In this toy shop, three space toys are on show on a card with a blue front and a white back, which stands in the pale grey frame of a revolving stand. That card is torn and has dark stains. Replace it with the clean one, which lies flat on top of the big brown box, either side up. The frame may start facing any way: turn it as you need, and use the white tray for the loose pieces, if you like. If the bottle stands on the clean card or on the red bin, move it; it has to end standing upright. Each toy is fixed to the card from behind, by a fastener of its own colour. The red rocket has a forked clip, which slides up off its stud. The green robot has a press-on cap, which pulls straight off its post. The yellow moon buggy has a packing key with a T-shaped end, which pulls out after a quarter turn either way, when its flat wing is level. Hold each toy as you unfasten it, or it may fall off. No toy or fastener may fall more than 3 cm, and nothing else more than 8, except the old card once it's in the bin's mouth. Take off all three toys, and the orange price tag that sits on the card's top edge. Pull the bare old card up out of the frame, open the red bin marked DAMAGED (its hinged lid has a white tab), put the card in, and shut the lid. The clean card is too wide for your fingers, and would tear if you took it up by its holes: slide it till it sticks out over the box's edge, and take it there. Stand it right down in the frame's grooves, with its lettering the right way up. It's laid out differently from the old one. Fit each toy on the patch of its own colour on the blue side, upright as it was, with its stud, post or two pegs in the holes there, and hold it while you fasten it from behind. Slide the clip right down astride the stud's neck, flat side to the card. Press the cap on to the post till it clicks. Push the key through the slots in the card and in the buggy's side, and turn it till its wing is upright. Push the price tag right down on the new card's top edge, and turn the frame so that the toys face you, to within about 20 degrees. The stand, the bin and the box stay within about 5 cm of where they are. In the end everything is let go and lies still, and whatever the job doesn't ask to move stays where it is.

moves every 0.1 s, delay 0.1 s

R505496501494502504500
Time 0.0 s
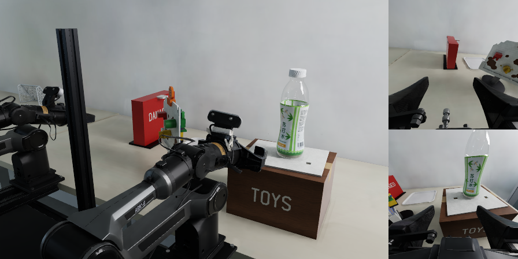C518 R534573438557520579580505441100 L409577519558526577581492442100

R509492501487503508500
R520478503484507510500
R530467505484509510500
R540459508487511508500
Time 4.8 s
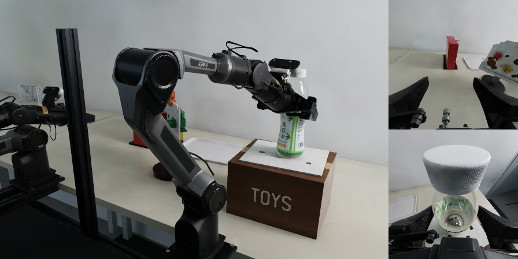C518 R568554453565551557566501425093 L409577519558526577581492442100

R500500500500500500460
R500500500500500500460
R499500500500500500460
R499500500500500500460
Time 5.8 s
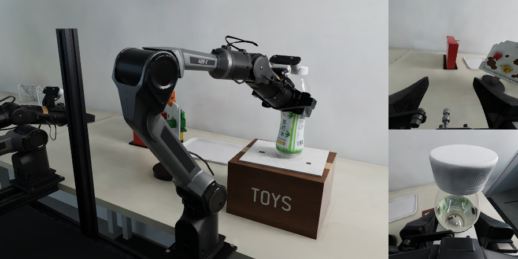C518 R567551452564553556565500424068 L409577519558526577581492442100

R516462477508508478490
R521471469507511479490
R518479473505509483490
R517486472503509486490
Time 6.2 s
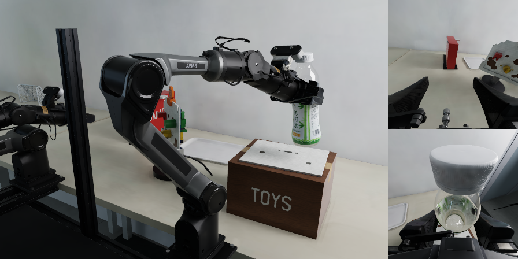C518 R572544444577538551557492418068 L409577519558526577581492442100

R517489469503510488490
R518492465502511488490
R517496464501511490490
R516499464500511491490
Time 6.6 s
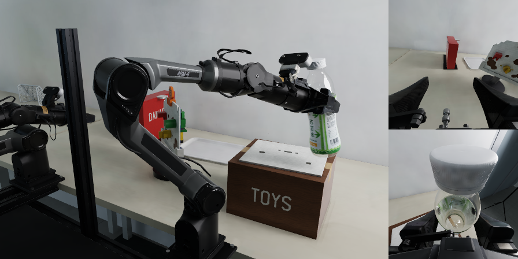C518 R578546432586532539545488412068 L409577519558526577581492442100

R516500464500511492490
R511495477500506493490
R510497479499506494490
R511501475499506496490
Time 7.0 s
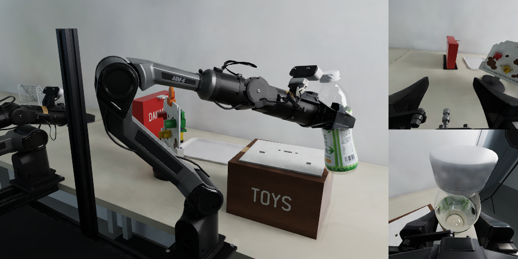C518 R582550421591530527533486407068 L409577519558526577581492442100

R514507469498508497490
R511503479499505497490
R510505480500504498490
R511508477501505499490
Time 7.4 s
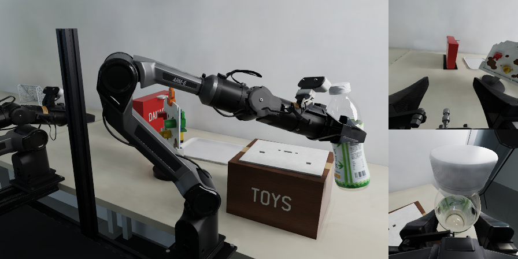C518 R584555411593532517523483404068 L409577519558526577581492442100

R512513472501506501490
R509508482500503501490
R508511483501503502490
R509515480502503503490
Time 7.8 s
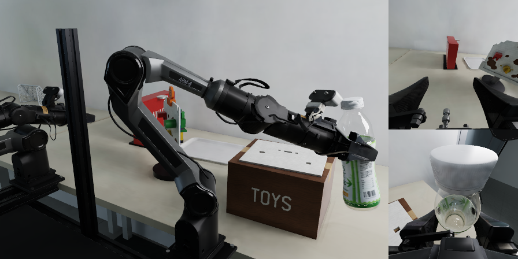C518 R587561402593535509516483403068 L409577519558526577581492442100

R510520474503505504490
R508513483502503502490
R507515484504502503490
R507519482505502504490
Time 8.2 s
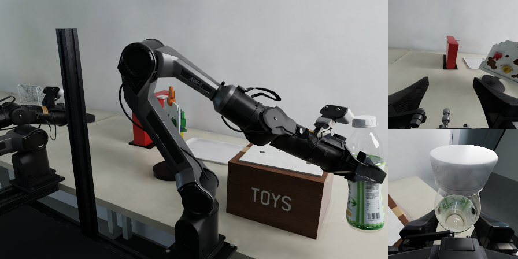C518 R588569395591541504511486402068 L409577519558526577581492442100

R508525477507502506490
R506517486505501504490
R505519491506499503490
R505520494508498503490
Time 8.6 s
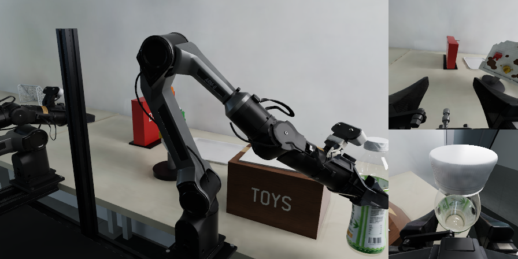C518 R589578388587549504508492401068 L409577519558526577581492442100

R505522494508497503490
R504520497505497501490
R504516500503498499490
R504511501501499497490
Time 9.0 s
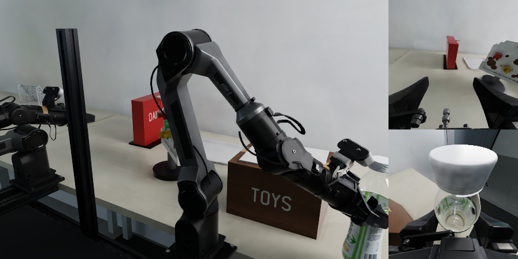C518 R589587387584553509511500401068 L409577519558526577581492442100

R505507499501500497490
R505504499501500496490
R505500499501500496490
R505500499501500496490
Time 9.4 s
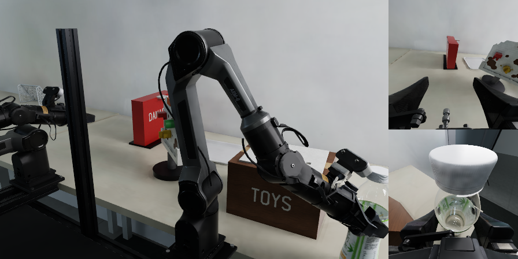C518 R589591387584554510511500401068 L409577519558526577581492442100

R505501499501500497490
R504502499501500497490
R504502499501501497490
R504500499501501497490
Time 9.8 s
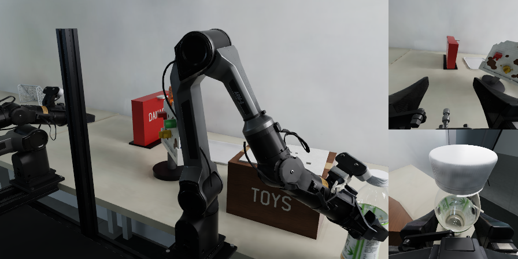C518 R589593387584553510512500401068 L409577519558526577581492442100

R503500499
R502500499
hold
hold
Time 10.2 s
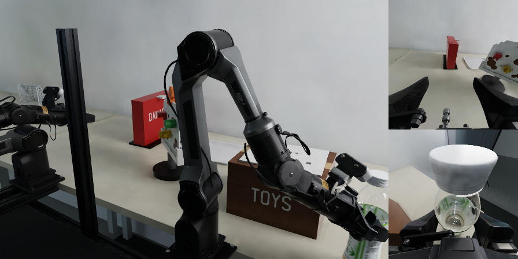C518 R590593387585552510511500401068 L409577519558526577581492442100

R501500500501500499534
R501500500501500499534
R501500499500500500527
R500502499500501501508
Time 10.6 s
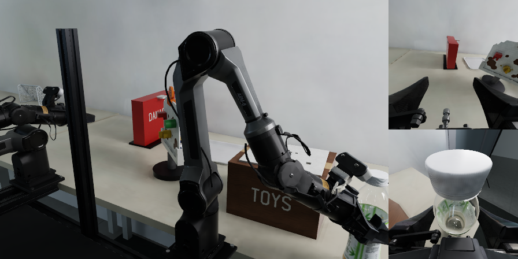C518 R590592387586550511512501401096 L409577519558526577581492442100

R499503499
R499503499
R499502499
R499502500
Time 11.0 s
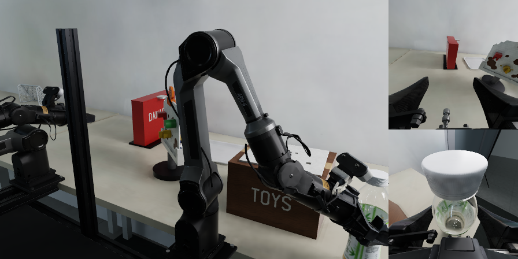C518 R590592387586550510511501401099 L409577519558526577581492442100

R499502500
R485497499
R471491497
R469490498
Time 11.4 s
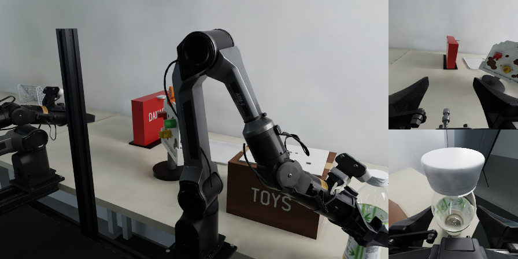C518 R588592386586550509510501401099 L409577519558526577581492442100

R468490499498500500500
R468488499497501499500
R474484501491504496500
R481482504486505494500
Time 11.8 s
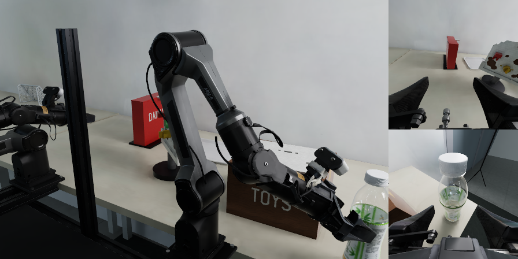C518 R579589384586551507509499400099 L409577519558526577581492442100

R486475508483505490500
R487468510482505487500
R485459518486501483500
R482454523490498481500
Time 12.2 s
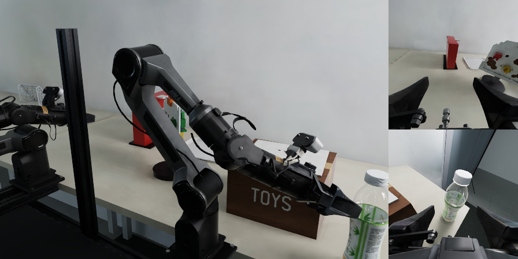C518 R573579388592539494504477403099 L409577519558526577581492442100

R480454530496493481500
R479456535500489482500
R478461537503486484500
R477465537505484486500
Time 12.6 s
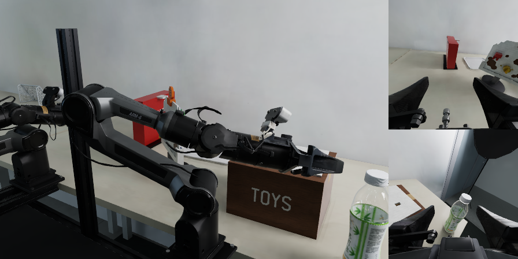C518 R567564399599517502507469405099 L409577519558526577581492442100

R477468535507483489500
R478470534508482491500
R484476523506487494500
R483478524506486495500
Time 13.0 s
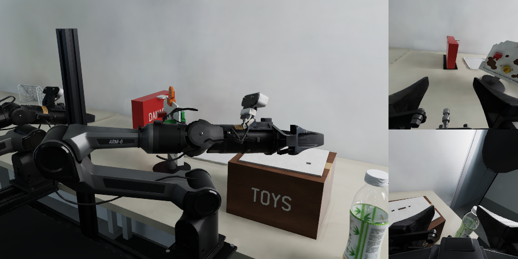C518 R560555411597505523524473407099 L409577519558526577581492442100

R480477527506483496500
R484481521506487497500
R483482522505486498500
R480482526505483499500
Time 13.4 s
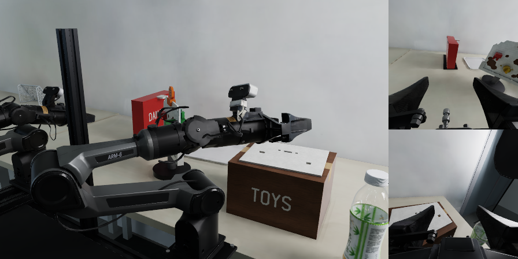C518 R555550419592501540539476411099 L409577519558526577581492442100

R475480532504479500500
R474481534503478500500
R473482533502478502500
R473485533501478503500
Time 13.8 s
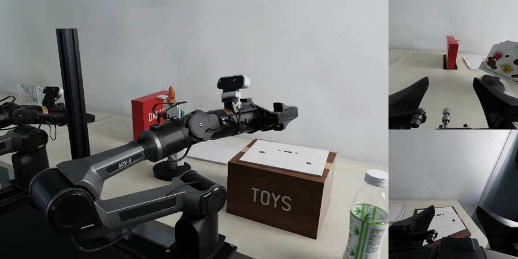C518 R547546430580500561559480422099 L409577519558526577581492442100

R473487534499478505500
R473489534497479505500
R472490535496479505500
R472492535495479505500
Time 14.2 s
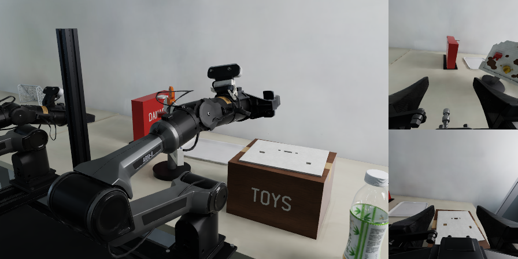C518 R538543441561506579579483441099 L409577519558526577581492442100

R471493535494479506500
R471493535494480506500
R480494524496486504500
R480495524495487504500
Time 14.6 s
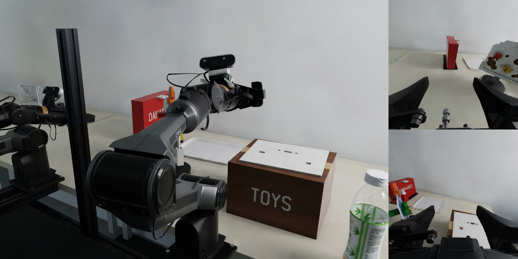C518 R529542453540516590591485462099 L409577519558526577581492442100

R477496527494485504500
R479495523495487504500
R478496525495486504500
R475497528494485504500
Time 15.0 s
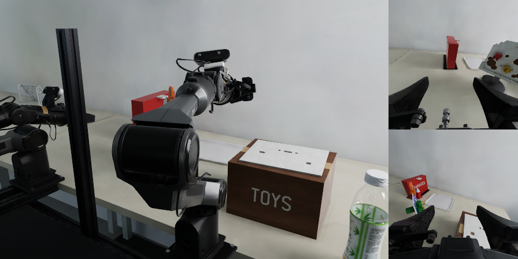C518 R522543460526525593596487477099 L409577519558526577581492442100

R477496526494486503500
R474497527494486503500
R472498530494486503500
R473499529494487503500
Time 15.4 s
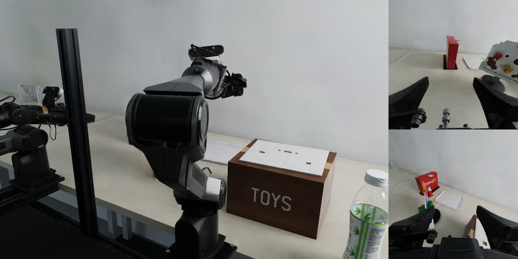C518 R514543469510533594599490493099 L409577519558526577581492442100

R472499530493488503500
R470500531493488502500
R469501532493488503500
R480500522496492502500
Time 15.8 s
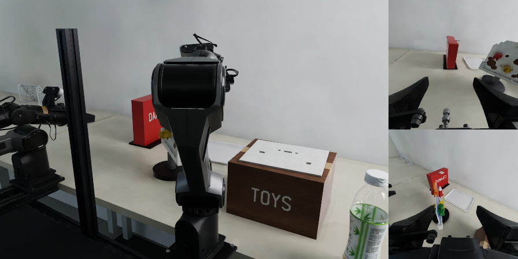C518 R504545479495542590599494509099 L409577519558526577581492442100

R479500522496492501500
R475501525496491501500
R471501528495490502500
R478500522497493502500
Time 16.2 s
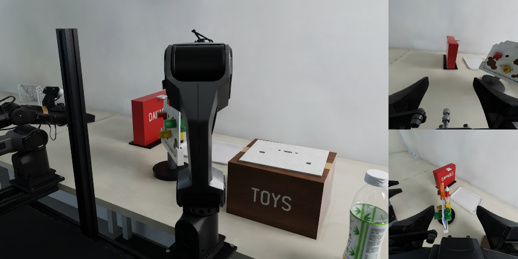C518 R497548488485549586598497519099 L409577519558526577581492442100

R481500518497494501500
R483499516498495501500
R484499515499495501500
R486499513499496501500
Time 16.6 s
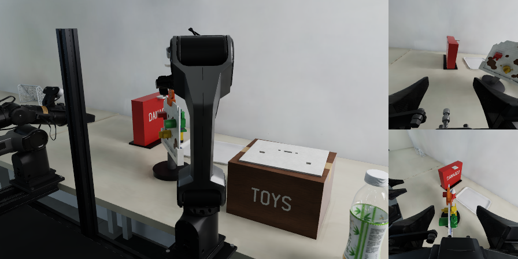C518 R491550494479553582597499525099 L409577519558526577581492442100

R488498511499497501500
R490497510
R492497508500498500500
R493497508500498500500
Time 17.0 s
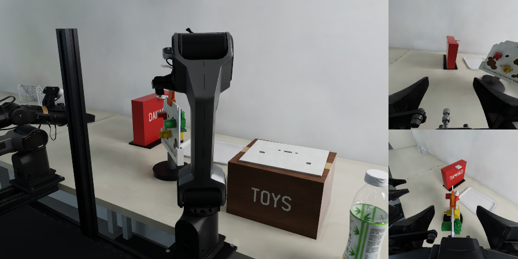C518 R487551497476555580596501529099 L409577519558526577581492442100

R493497508
R492497507500497500500
R495496505
R497495503
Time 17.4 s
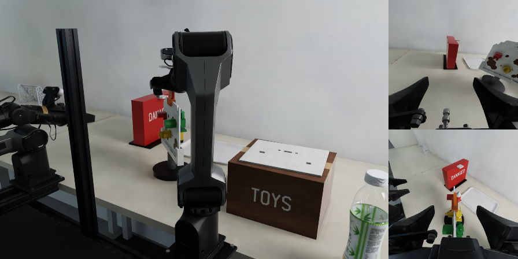C518 R485552499474556579595501531099 L409577519558526577581492442100

R498494502
R498494502
R498494502
R498494502
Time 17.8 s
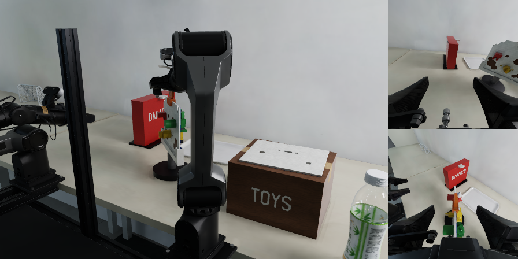C518 R485552499474556578595501531099 L409577519558526577581492442100

R499495501
R500498501
R500499500
hold
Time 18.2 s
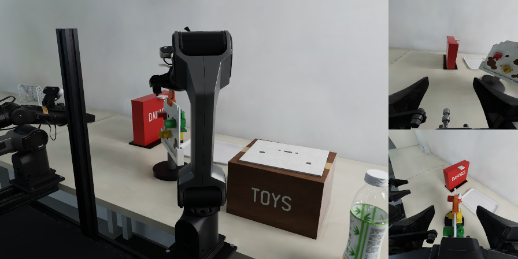C518 R485551500473555579595501532099 L409577519558526577581492442100

hold
hold
R498502506500501500460
R496504510500501500460
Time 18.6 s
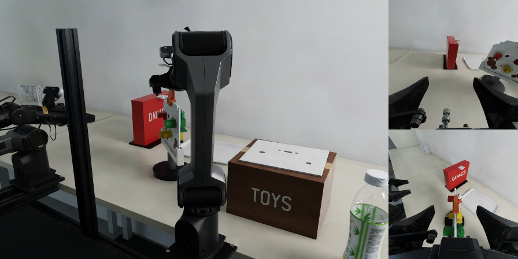C518 R484551500473556579595501532092 L409577519558526577581492442100

R496505512501501500460
R499502510502501500475
R500500510502501499488
R499499510
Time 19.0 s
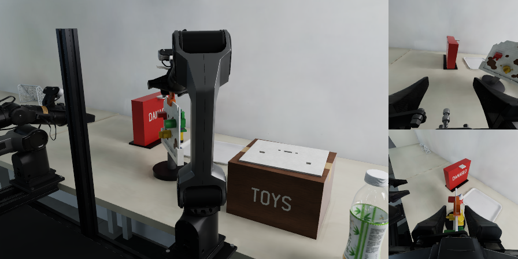C518 R483553502473557578595502532042 L409577519558526577581492442100

R499500510
R499501510
R499501511
R500499509
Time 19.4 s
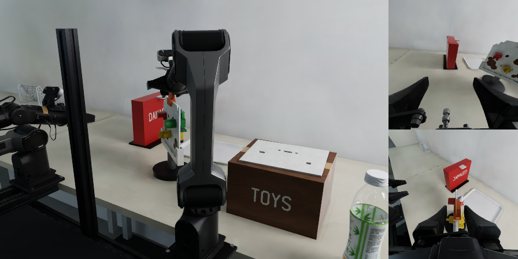C518 R482554505473557578595501532041 L409577519558526577581492442100

R501498506
R502497504
R502497503
R502497503
R502498503
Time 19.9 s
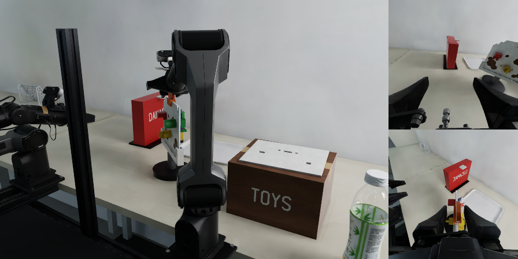C518 R481554506473556578595501532041 L409577519558526577581492442100

R502498502
hold
hold
R500500500500500500460
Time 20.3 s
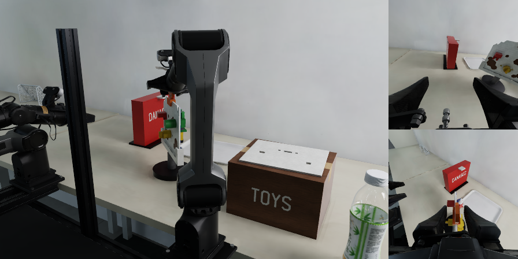C518 R482554507474555579595501531041 L409577519558526577581492442100

R500500500500500500460
R500500500500500500476
R500500500500500500494
R500501500500500500495
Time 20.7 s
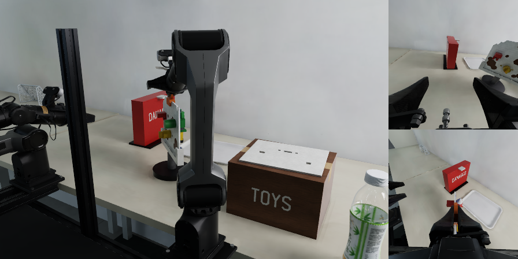C518 R482554507474555579595501531007 L409577519558526577581492442100

R500501500500500500495
R500500500500504501495
R500500500500507501495
R501500500500510501495
R501500499500510500495
R502500499500510501495
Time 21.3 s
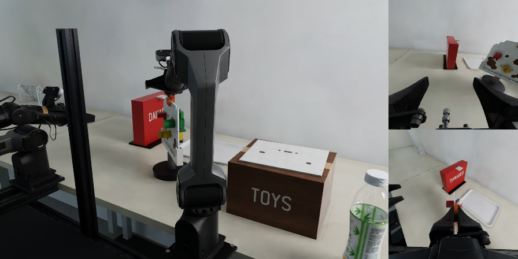C518 R482554507478555580597501526007 L409577519558526577581492442100

R502500499500510501495
R502501498500511501495
R503501498500511501495
R503501499499513501495
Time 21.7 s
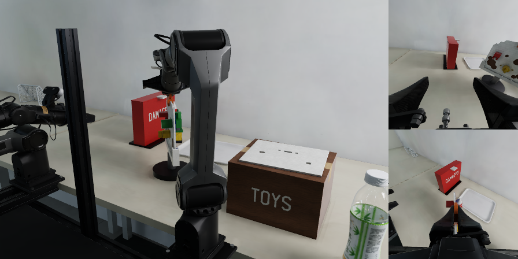C518 R482554507489555583599500514007 L409577519558526577581492442100

R504501498499514501495
R505501498499517501495
R506501499499520501495
R507501499499523502495
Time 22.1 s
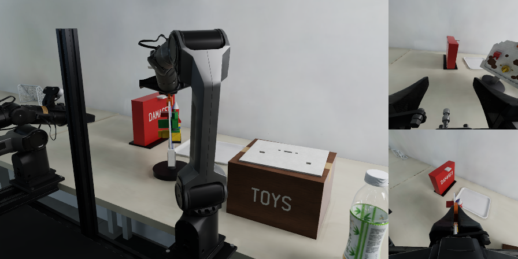C518 R482554507501555584600499500007 L409577519558526577581492442100

R508501498499525502495
R508500498500526502495
R509500497500527502495
R509500497500527501495
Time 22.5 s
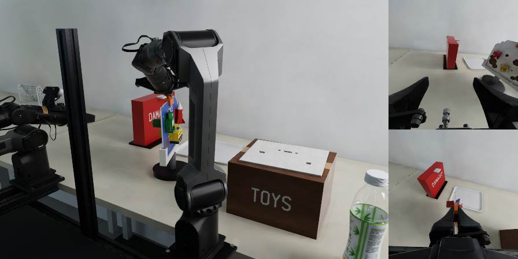C518 R482554508520555581597499476007 L409577519558526577581492442100

R509500496500527501495
R508500496500520501495
R507500496500512501495
R506499497500506501495
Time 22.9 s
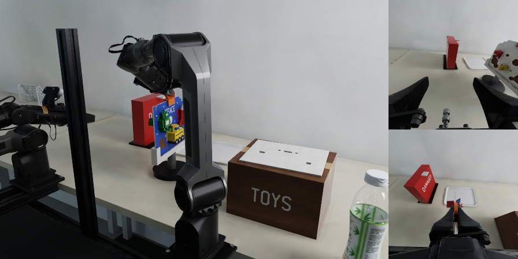C518 R483554508537555575590500456007 L409577519558526577581492442100

R505499497500504500495
R505499497500504500495
R505499497500504500495
R504499497
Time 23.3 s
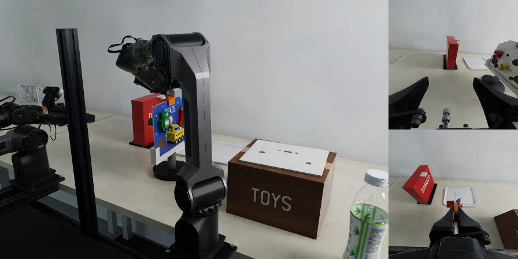C518 R483554508539555574588500453007 L409577519558526577581492442100

R502500498
hold
hold
hold
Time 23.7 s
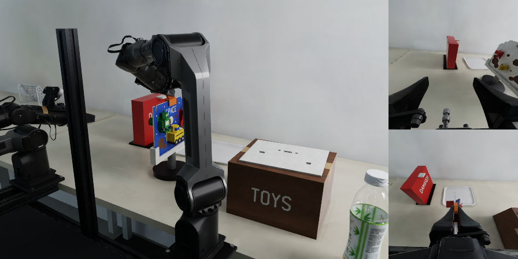C518 R484554507540555573587500452007 L409577519558526577581492442100

R500500500500500500516 L500500500500500500460
R500500500500500500516 L500500500500500500460
R500500500500500500511 L500500500500500500460
L500500500500500500474
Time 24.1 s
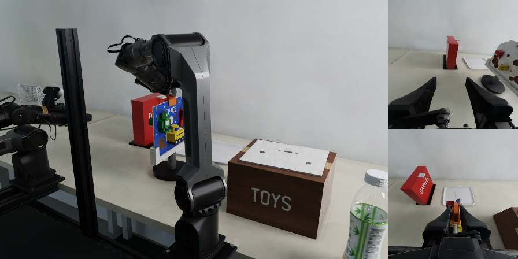C518 R484553507540555573587501451021 L409577519558526577581492442060

L500500500500500500487
hold
hold
hold
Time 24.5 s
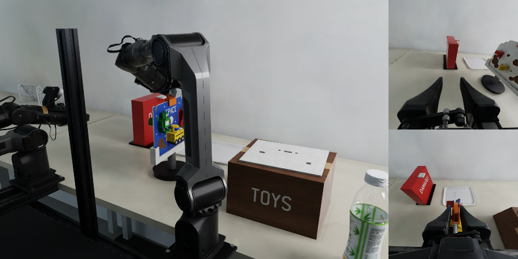C518 R484553507540555573587501451021 L409577519558526577581492442041

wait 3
R497487494 L506493496496504501500
R493474487 L512486493491507503500
R493470485 L513483492490508503500
R495474485497496501500 L518476490492510502500
R498481487494493502500 L522473487493513502500
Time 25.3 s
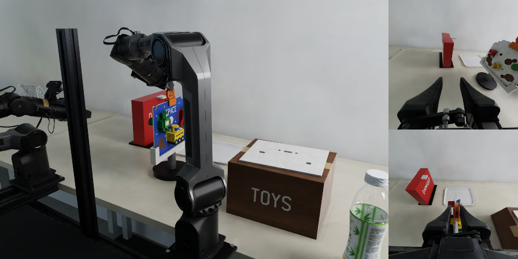C518 R481547504540555574588500452021 L412574517562533571577490437041

R498485488492491502500 L524471486494514502500
R501490489491490502500 L526469485495513502500
R504494488490489502500 L527469485495513501500
R506496488490488502500 L529469484495513502500
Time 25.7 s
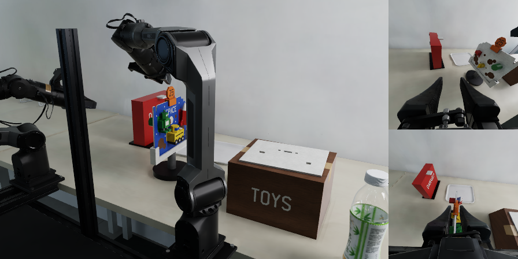C518 R480543501532562572592498461021 L420564512571539559567488427041

R504497491493492502500 L521479488496509501500
R505498491494491502500 L522479488497507502500
R507500489494490502500 L525477488497507502500
R510501487493487502500 L529472487497507503500
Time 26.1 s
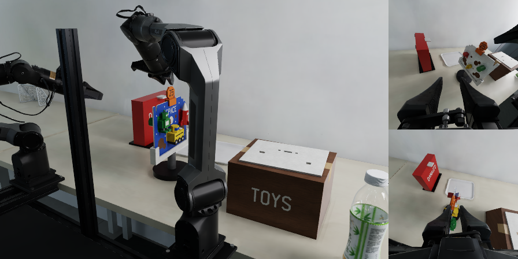C518 R483543497525569568595495470021 L427556508578542547557485419041

R506502491495490502500 L520479492498504502500
R508505490495490502500 L521480493498502501500
R511508487494489502500 L525479491498503502500
R516509484493487502500 L531474488498504502500
